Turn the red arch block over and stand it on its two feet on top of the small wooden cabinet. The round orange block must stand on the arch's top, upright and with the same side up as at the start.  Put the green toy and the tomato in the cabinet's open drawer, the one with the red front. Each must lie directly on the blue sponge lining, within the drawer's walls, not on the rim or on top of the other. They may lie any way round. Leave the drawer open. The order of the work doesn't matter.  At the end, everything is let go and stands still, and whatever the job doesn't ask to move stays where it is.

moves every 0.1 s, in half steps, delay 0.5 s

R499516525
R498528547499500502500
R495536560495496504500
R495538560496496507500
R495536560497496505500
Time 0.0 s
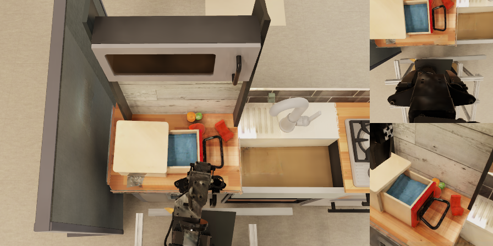C571 R501690280504600506400504505052

R494524538497496505500
R494524538497496505500
R495528553501496505500
R495536564499494506500
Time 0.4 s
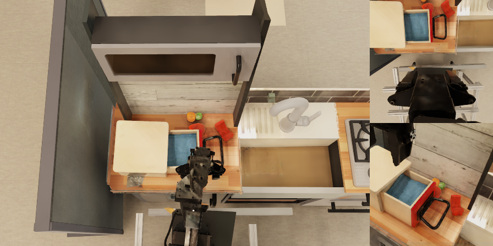C571 R502695290504600507400504503052

R496522539
R495520541
R494528554502496504500
R494540561499494506500
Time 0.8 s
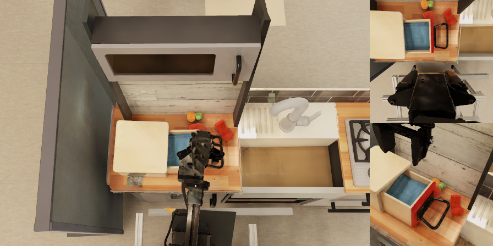C571 R502702300503600505400503501052

R494524538499496506500
R495526536500496504500
R497536549
R496546555497496505500
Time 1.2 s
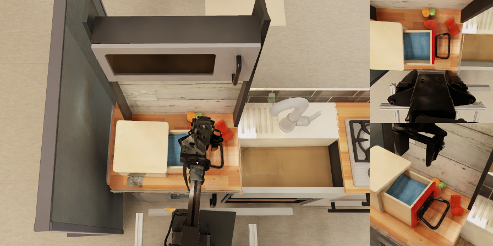C571 R502708309501600504400501498052

R495528536498496503500
R495532532500498504500
R494544538501496505500
R494560543500494504500
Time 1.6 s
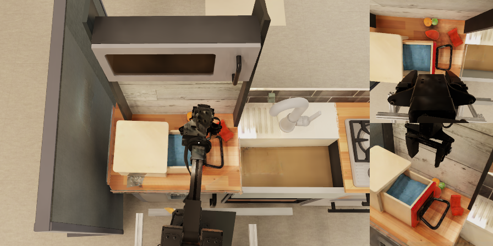C571 R502716318499600504400500495052

R495538529
R495538525498498503500
R496546530500496504500
R495554529500496504500
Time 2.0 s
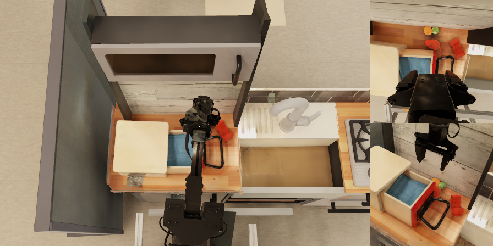C571 R502724326498600503400498492052

R495530516
R496520511499496502500
R496522514
R497526512499496502500
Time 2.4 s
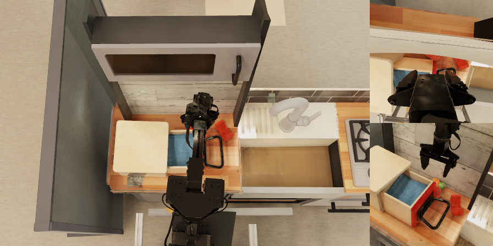C571 R501734332497600502401497489052

R496516507
R498510508502498501500
R498510508502496501500
R497512505500496500500
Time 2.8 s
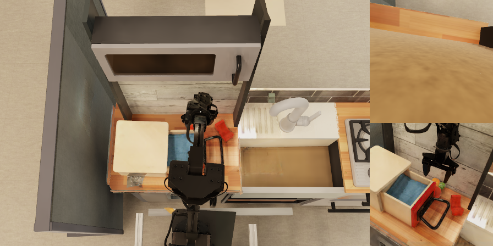C571 R501742335496600500401496486052

R499512506500496500500
R498510503498496499500
R500510504499496497500
R498506503
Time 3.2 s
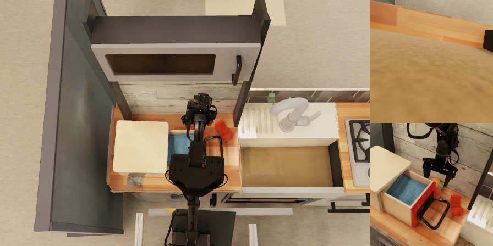C571 R502746336497600499401496483052

R498500503
R500498504
R500496504
R500496504
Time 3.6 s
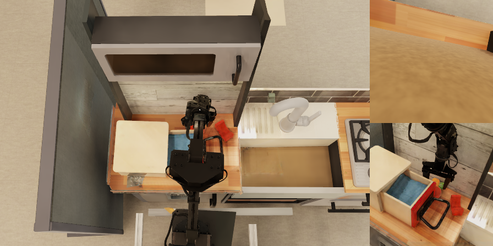C571 R501750335497600497402496481052

R500496504
hold
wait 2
R498518496497500501500
R497532494
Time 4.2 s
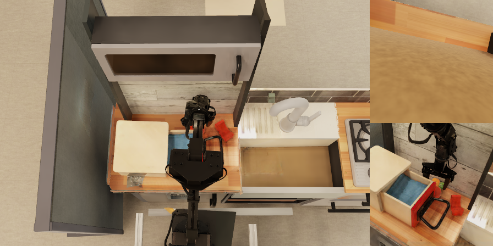C571 R501750336498600498402497480052

R497528494
R499522495
R498522499
R499524495
R499520495
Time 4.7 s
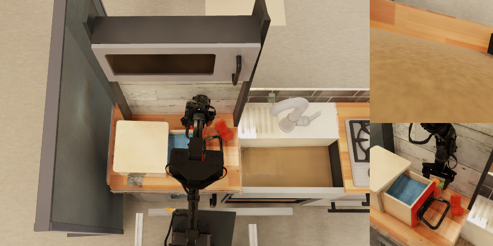C571 R501752336498600498402497480052

R498518496
R498520496
R499518495
R499518495
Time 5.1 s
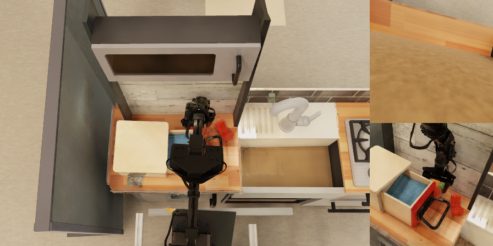C571 R501756337498600499402498480052

R499514497
R499508495
R498504496
hold
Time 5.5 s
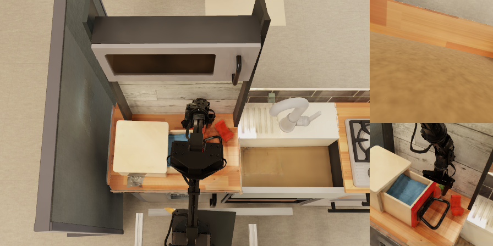C571 R501759337498600499402498479052

R500502496
R499502497
hold
hold
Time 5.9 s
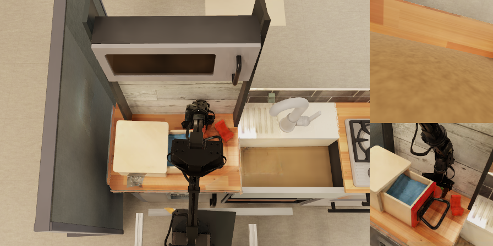C571 R501761337498600498402498479052

hold
R502502497498502503500
R507502492496504502500
R508502493497504501460
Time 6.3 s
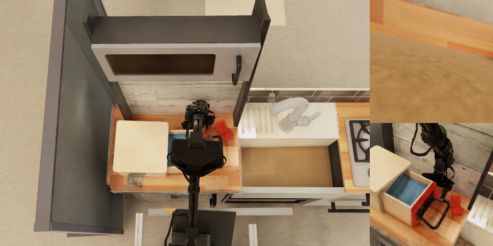C571 R501761336498600498402498479052

R505500496497502501460
R505500499498502499460
R505500499498502499460
R505500499498502499460
R505500499
R505484503500502500490
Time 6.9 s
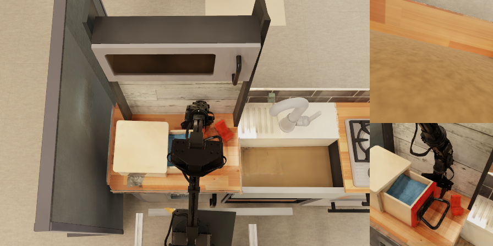C571 R501761336497600498402497479045

R506468510503502499490
R505450512
R503438511
R505452512
R504478509
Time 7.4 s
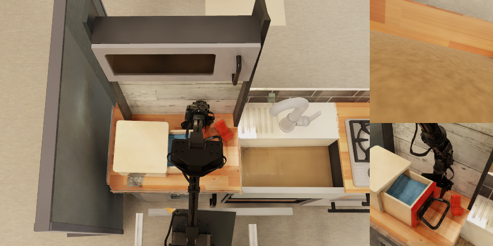C571 R501761336497600497402496479044

R502492504
R502492504
R502492504
R502492504
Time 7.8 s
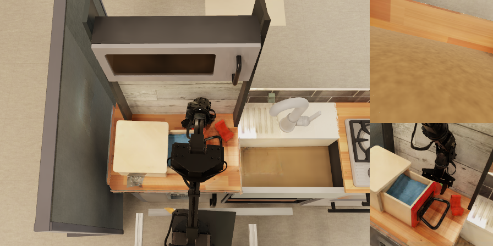C571 R501755336496600495402495479044

R501494503
R501494503
R501496503
hold
hold
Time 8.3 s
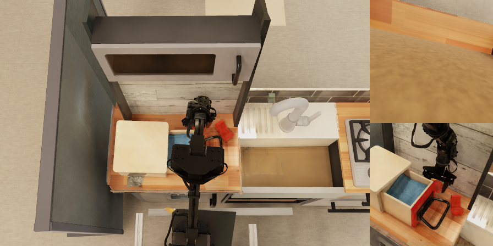C571 R501754336496600496402495479044

hold
hold
R495494501
R491490504500498500490
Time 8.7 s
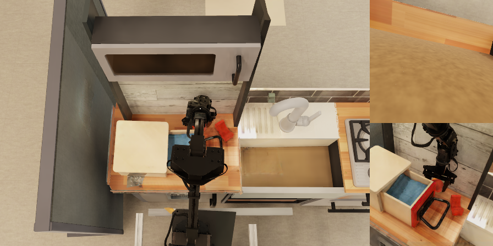C571 R502753336497600496402496480044

R493488505507492511490
R498488503513488521490
R496482502515486525490
R498478503520484525490
R490474501518478524490
R491470499519478523490
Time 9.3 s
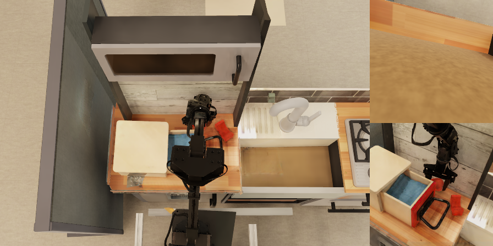C571 R501752337496600497402495479044

R489462496518472513490
R486458488513468505490
R480456475509466496490
R475460460504466489490
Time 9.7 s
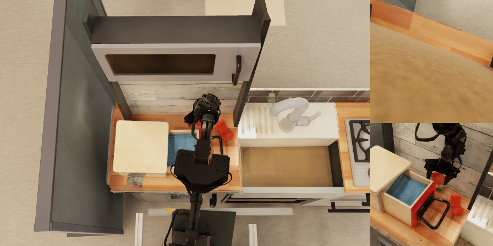C571 R500747339479597507408482465044

R474480441501468482490
R471498430498474480490
R477506440497480485490
R479522449496480484490
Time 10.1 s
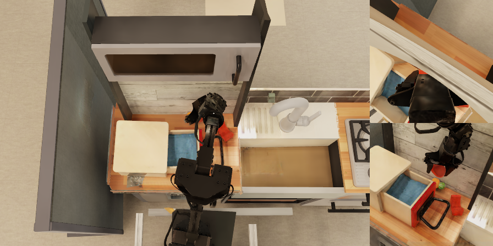C571 R499738338470594513418481446044

R482536451492480482490
R484536456493482484490
R492532470493484484490
R496530479492484486490
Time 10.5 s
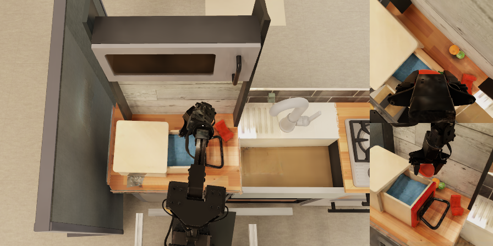C571 R494734327478597507428489431044

R495532481491484488490
R496524486493490492490
R495526485494494494490
R497522489496496495490
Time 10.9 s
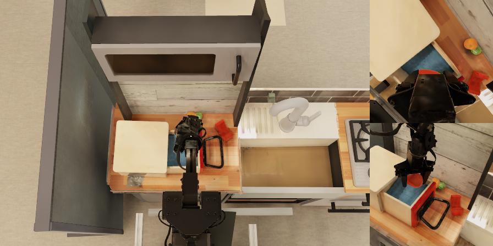C571 R492739318490599501437494423044

R496522486495494497490
R497520489497496498490
R497520489
R497522489
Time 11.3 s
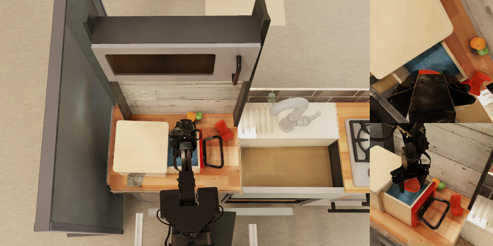C571 R492742316498600498443497418044

R497520489
R498512492
R499508495
R498508496
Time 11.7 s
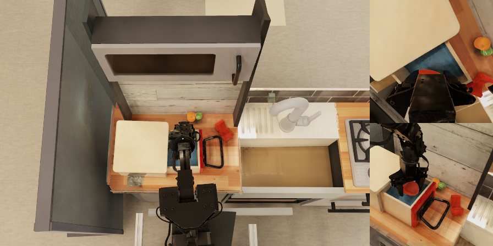C571 R491745315500600497445498417044

R499508495
R499508495
R499506495
R499504497
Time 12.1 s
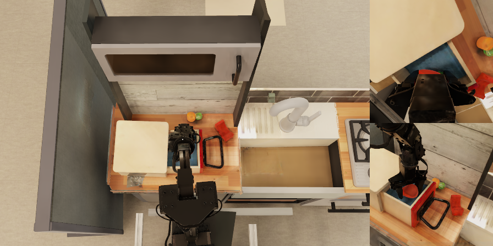C571 R491747314500600497445497417044

hold
hold
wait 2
R500500500500498500514
R500500500500498500509
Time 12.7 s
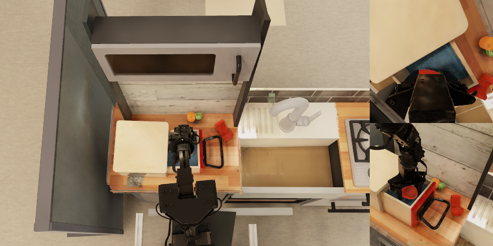C571 R491748313500600496445497416044

R500500500500500500507
hold
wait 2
R503488502503488499500
R510478503505476499500
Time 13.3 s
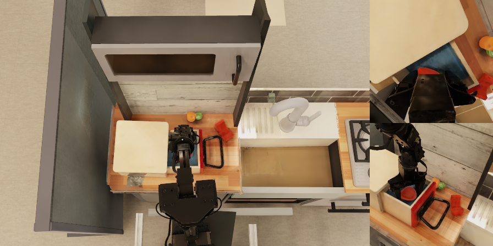C571 R491748313500600496445497416050

R511470509507470500500
R513466514508470498500
R518462513506472497500
R521458512505472499500
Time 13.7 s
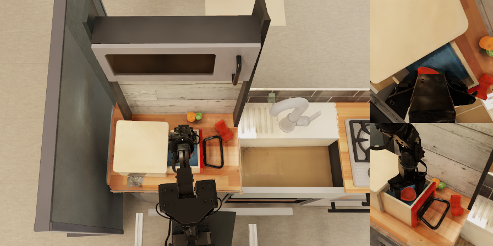C571 R491748313500600496446497416051

R536460521507470500476
R549466524505470499476
R564480525503476499487
R571492529502478501500
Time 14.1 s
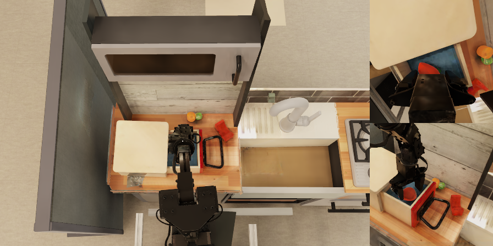C571 R493744314502600498466499406051

R554498522500486500500
R546520520500490500500
R550534525500484500500
R556540528500484500500
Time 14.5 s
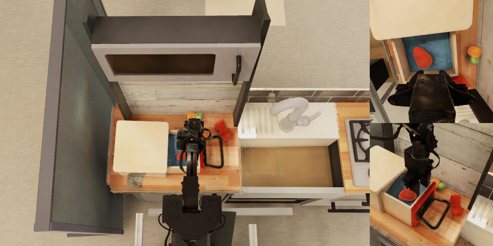C571 R500739317502600502488502401028

R541526521502492501500
R529524514502488501500
R528526516502484501500
R527528513500486500500
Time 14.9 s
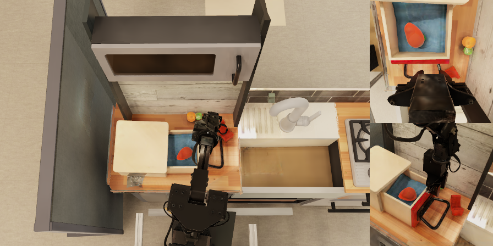C571 R510740322502600503502503400028

R519518511500490500500
R515514511499490502500
R515512511502486501500
R514512508502488501500
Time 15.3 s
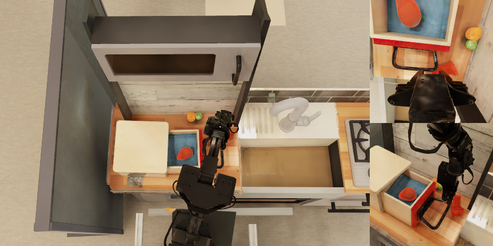C571 R518746325502600503514502401028

R512510507501490503500
R509506508
R511504509502494501500
R511508509502490501500
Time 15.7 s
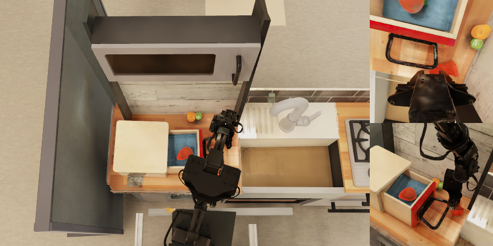C571 R521751327501600501524501403028

R511508509502492501500
R508502507
R504500505
R504498505
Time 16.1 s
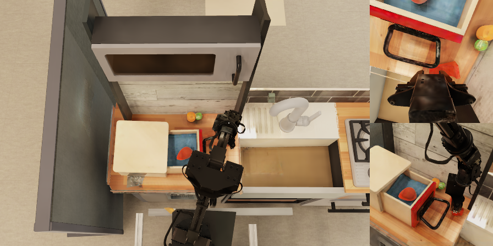C571 R523753327500600501531501405028

R504496505
R504496505
R504498505
hold
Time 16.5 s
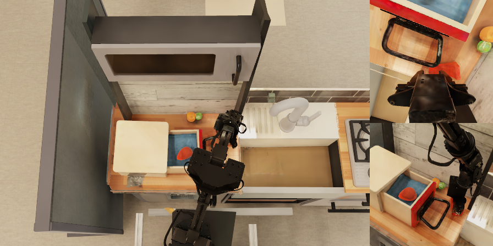C571 R524755328500600500536500407028

hold
hold
hold
R499508497
R499512497
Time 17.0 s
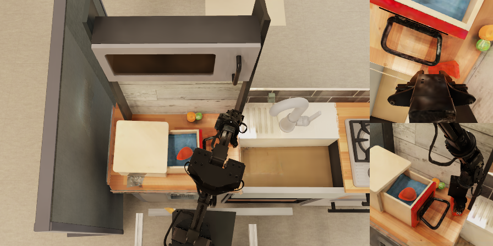C571 R524754328500600501536501407028

R499516495497500501500
R499516495
R499516495
R499514495
R498510496
R499504497
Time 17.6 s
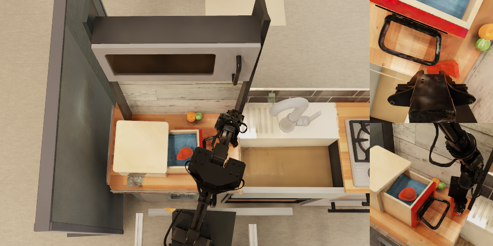C571 R524755328500600502536502407028

R498502496
hold
hold
hold
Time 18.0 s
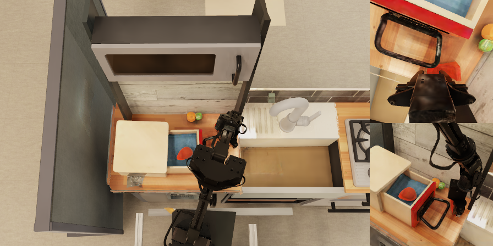C571 R524758329500600502536502407028

hold
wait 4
R502500501500500500473
R502500501500500500473
R500500500500500500486
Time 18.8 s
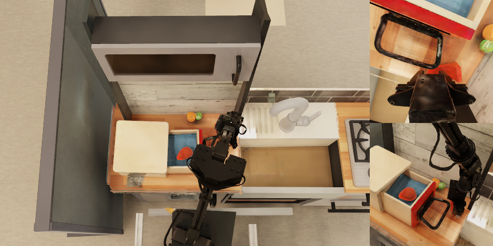C571 R524758328500600502536502407028

R500500500500500500488
R501500498498500499488
R500500500499500502488
R503492495
R504482493
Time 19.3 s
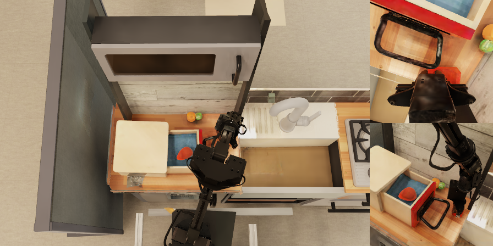C571 R524758328500600502536502407013

R505480491
R505482487
R508474491501502505490
R508468493504506514490
R508462491496512523490
R508458486488514528490
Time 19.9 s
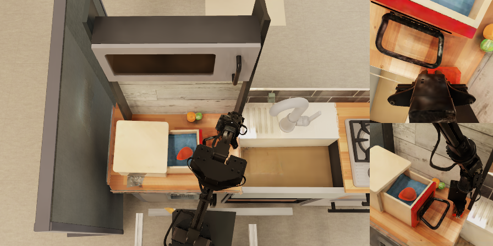C571 R524758327499600501536501407013

R506472497495508516490
R508484507
R501490505
R501492505
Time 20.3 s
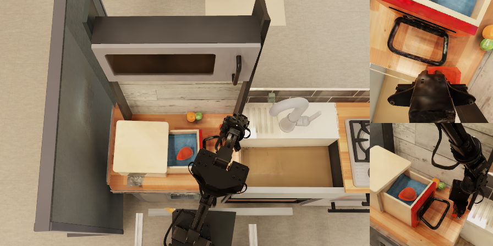C571 R525754324491600499533502406013

R503490506
R501490505
R500492504
R501496503
